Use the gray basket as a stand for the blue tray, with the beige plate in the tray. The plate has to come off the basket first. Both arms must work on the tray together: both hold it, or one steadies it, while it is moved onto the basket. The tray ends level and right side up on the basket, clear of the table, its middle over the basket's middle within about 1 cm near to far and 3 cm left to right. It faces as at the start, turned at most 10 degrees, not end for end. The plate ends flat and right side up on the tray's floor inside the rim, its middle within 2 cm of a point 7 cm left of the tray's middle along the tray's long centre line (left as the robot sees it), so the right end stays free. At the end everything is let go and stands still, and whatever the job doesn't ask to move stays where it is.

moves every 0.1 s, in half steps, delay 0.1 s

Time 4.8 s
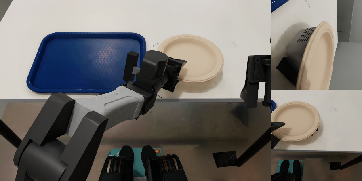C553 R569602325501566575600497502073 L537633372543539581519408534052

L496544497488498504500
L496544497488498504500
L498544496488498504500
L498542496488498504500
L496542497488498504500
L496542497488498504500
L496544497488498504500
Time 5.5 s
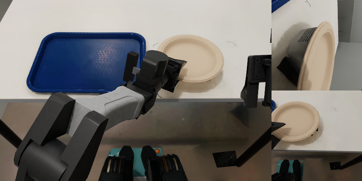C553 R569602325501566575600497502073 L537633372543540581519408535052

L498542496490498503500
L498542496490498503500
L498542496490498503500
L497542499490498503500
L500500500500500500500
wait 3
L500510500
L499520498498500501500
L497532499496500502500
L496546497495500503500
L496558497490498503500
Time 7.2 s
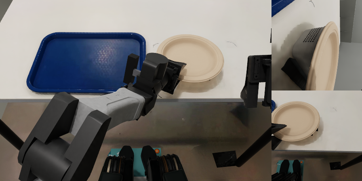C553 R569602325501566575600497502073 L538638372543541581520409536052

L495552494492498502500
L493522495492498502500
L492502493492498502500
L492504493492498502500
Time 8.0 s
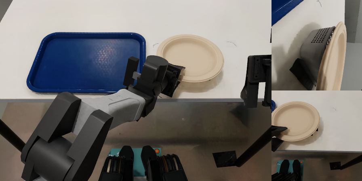C553 R569602325501566575600497502073 L537640371542544580521410538052

L496490497
L496490497
L496490497
L497490499
L496490500
L496490497
L496490497
L497490499
L497490499497498499495
L497490499497498499495
L497490499497498499490
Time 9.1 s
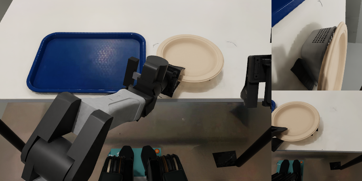C553 R569602325501566575600497502073 L537641371542544579521410538044

L497488499497498499490
L497488499497498499490
L497488499499498498490
L497486499499498498490
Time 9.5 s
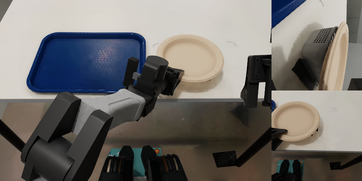C553 R569602325501566575600497502073 L537641371542545579522411539023

L497486499501498497490
L497488499499498498495
L497488499499498498491
L495496498497498499493
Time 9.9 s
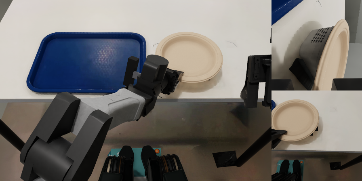C553 R569602325501566575600497502073 L537639371542543580521410538012

L496498497497498499495
L494508496494498501495
L494512496495498503495
L494512496495498503495
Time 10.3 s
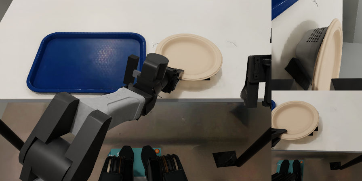C553 R569602325501566575600497502073 L538638372542542580520409537010

L494510496495498503505
L494512496
L494512496
L494512496
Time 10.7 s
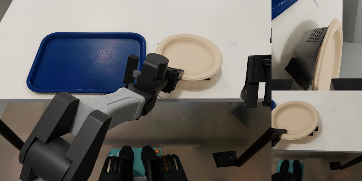C553 R569602325501566575600497502073 L538638372542542580520409537010

L494512496
L494512496
L494512496
L494512496
L495510496
L494510496
L495510496
L495512496
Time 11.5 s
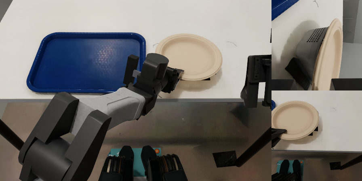C553 R569602325501566575600497502073 L537638372542543580520410538010

L495512496
L496512497
L494502496
L494492496
L489464497
L487438497
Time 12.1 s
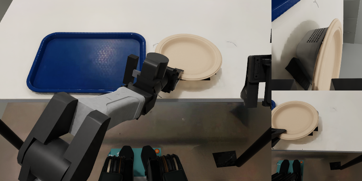C553 R569602325501566575600497502073 L537637371541545579521411540010

L470402499
L457370508
L436382515503502496500
L421410516504502498500
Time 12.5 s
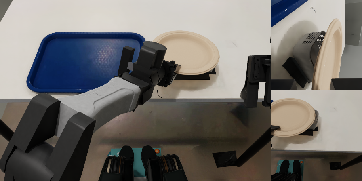C553 R569602325501566575600497502073 L530624371539548579521412543010

L414450512500506500500
L445488503499508503500
L449508497496510505500
L446514491496510505500
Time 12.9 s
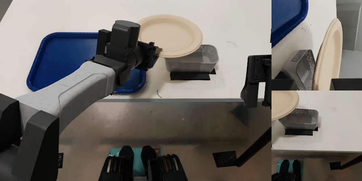C553 R569602325501566575600497502073 L516618376536549580519413545010

L435508491496512505500
L449496492501510502500
L438488502503508501500
L437490500503510501500
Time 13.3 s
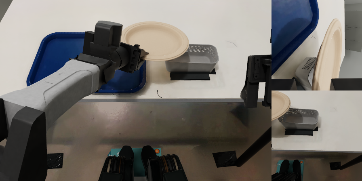C553 R569602325501566575600497502073 L505621375535554577522416549010

L430494500501510502500
L447496498501510502500
L443496498502510504500
L442498496502512504500
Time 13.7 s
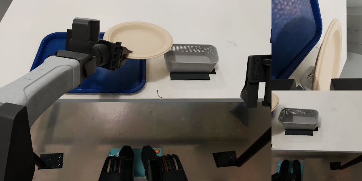C553 R569602325501566575600497502073 L493622377534557575522418552010

L430494500502512504500
L448490500503510501500
L441486503505508502500
L443482507505510502500
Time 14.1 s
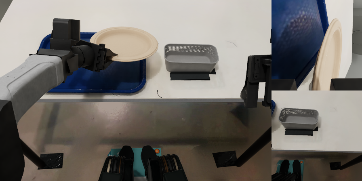C553 R569602325501566575600497502073 L480625376534561572524421557010

L433480509505512502500
L450478512508512503500
L442486514506510504500
L440504510502510504500
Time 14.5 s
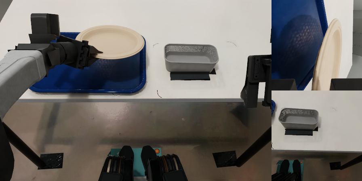C553 R569602325501566575600497502073 L470621377533561572525421556010

L431512510499510503500
L447518511499510503500
L440534510496510502500
L440542510495512503500
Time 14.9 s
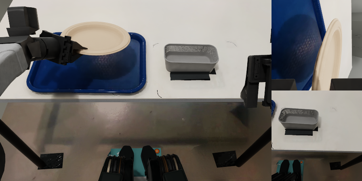C553 R569602325501566575600497502073 L457620378532563571526422557010

L436542510495512503500
L428546512495510503500
L429548509496510505500
L438548511497510504500
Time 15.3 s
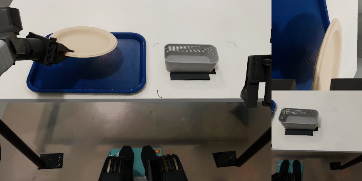C553 R569602325501566575600497502073 L446624379531566568527425560010

L466542508498510501500
L477542507498510501500
L482538509500510500500
L480538513503510501500
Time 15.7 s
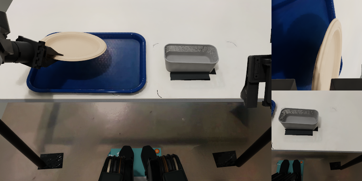C553 R569602325501566575600497502073 L440628379531569565529427563010

L480536513503508501500
L477534512503508501500
L481532512504508500500
L485530514504508500500
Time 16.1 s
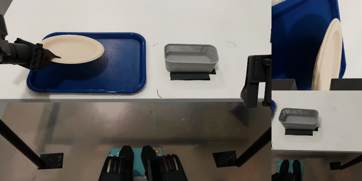C553 R569602325501566575600497502073 L437630379531570564530428563010

L488530513504508500500
L487530514504506500500
L491528513504506500500
L493524513504506500500
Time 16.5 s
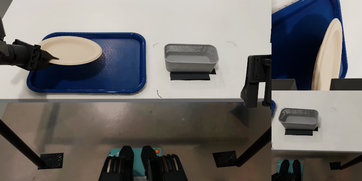C553 R569602325501566575600497502073 L435632379531570564530429564010

L496522513504506500500
L498520514506506499500
L498520514506506499500
L498520514506506499500
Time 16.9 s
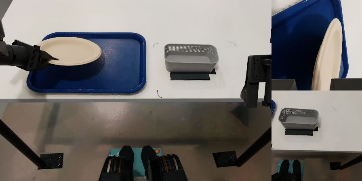C553 R569602325501566575600497502073 L435632379532571563530429564010

L498520514506506499500
L498520514506506499500
L498522514506506499500
L497518513506504499500
L497508511505504502500
L497498511507502501500
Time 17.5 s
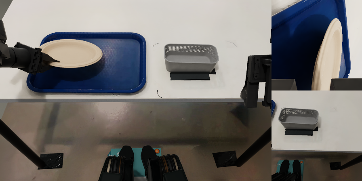C553 R569602325501566575600497502073 L435635379533571563531429564010

L497496511507502501500
L497498511507502501500
L497498511505502502500
L497498511505502502500
L498498510
L499502507
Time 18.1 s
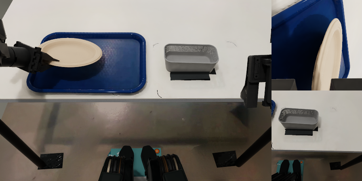C553 R569602325501566575600497502073 L435634380533570563531428563010

L498504505
L498502505
L498504505
L498504505
L498504505
L498504505
L498504505
L498504505
L498502505
L497502504
hold
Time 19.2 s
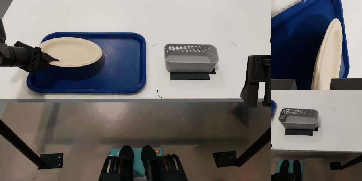C553 R569602325501566575600497502073 L434635381533569564532428562010

hold
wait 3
L501508502
L503518501
L504540498
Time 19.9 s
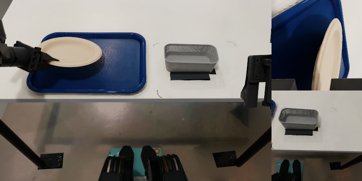C553 R569602325501566575600497502073 L434635382533568565532427560010

L504560494
L506574490496500497516
L505574493496500497516
L503560496497500499511
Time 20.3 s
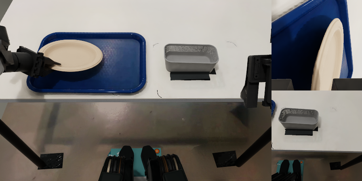C553 R569602325501566575600497502073 L434643381534569565532427561028

L503546496
L503538496
L503538492
L498532483
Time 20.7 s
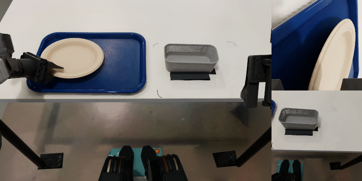C553 R569602325501566575600497502073 L434648381533568566532426560025

L494524471
R494504505 L487508462495500498505
R486506512503500501500 L484494455496498500506
R470512529505502504500 L478468444493498504506
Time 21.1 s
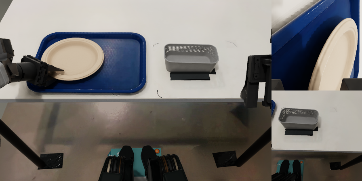C553 R569602325501566575600497502073 L434649380536565567531424557029

R455522543507502505500 L474446439491496505500
R464526539505504506500 L480442452494498505500
R459532543505506506490 L481438467502502513500
R456532550508508507490 L483442475506508521500
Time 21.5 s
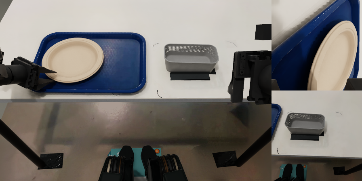C553 R563604330498563578600499503068 L429644374534567566532426559030

R443534560511506508500 L480450479509510527500
R438538563510506511496 L476456483511510530500
R439538565512508510493 L470456489515510533500
R440534567513510512500 L468454494515510535500
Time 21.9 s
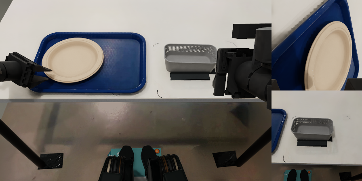C553 R551609340496559581600503502056 L425641373530567568545427552030

R457526549511508508505 L475458495512508528500
R458524550511508508492 L475458499515508529500
R456524554512508510494 L471452501517508529500
R441532561513508509500 L467448506520510535500
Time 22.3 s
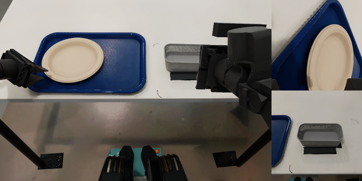C553 R544613348496555584600507501050 L423641373527567569556431546030

R453526549509506509500 L471446506519506528500
R452518551512506510494 L471444508520506530500
R451506559516508510494 L469442509523508531500
R439508569519508511500 L467442510524510535500
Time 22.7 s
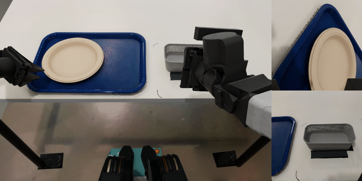C553 R538618353495553585600509500040 L420640374524566571564434539030

R449508553513506509505 L472446507519506528500
R449510553513506509495 L471448508520506530500
R450510557514506511495 L471450510521508532500
R441512568517508511500 L470450511523510536500
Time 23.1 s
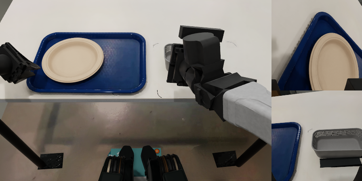C553 R529621361495548588599512499036 L416638375521563575573439531030

R451512550513506509500 L474452506519506528500
R451518550511504508495 L473456509519506528500
R452518556512506510496 L474460511520506530500
R442520570514506511500 L473466514522508534500
